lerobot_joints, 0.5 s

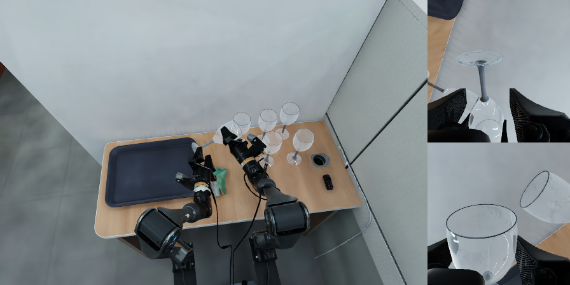R joints 0 81 -26 -22 -48 76, 380 -72 232, 94 33 -4, 12 -46 -88, 75. L joints -45 82 -15 -40 -64 -102, 321 36 195, 99 -12 -5, 10 49 86, 57. Camera -173 26 1047, 54 -4 -84, -11 -99 -3
{"right_j1.pos": 0.4, "right_j2.pos": 80.5, "right_j3.pos": -26.2, "right_j4.pos": -21.6, "right_j5.pos": -48.1, "right_j6.pos": 75.9, "right_grip.pos": 76, "left_j1.pos": -44.8, "left_j2.pos": 81.8, "left_j3.pos": -15.5, "left_j4.pos": -40.3, "left_j5.pos": -63.6, "left_j6.pos": -102.2, "left_grip.pos": 57}

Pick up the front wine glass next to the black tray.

{"right_j1.pos": 0.6, "right_j2.pos": 79.8, "right_j3.pos": -26.7, "right_j4.pos": -21.3, "right_j5.pos": -48.5, "right_j6.pos": 76.0, "right_grip.pos": 65, "left_j1.pos": -44.8, "left_j2.pos": 81.8, "left_j3.pos": -15.5, "left_j4.pos": -40.3, "left_j5.pos": -63.6, "left_j6.pos": -102.2, "left_grip.pos": 56}
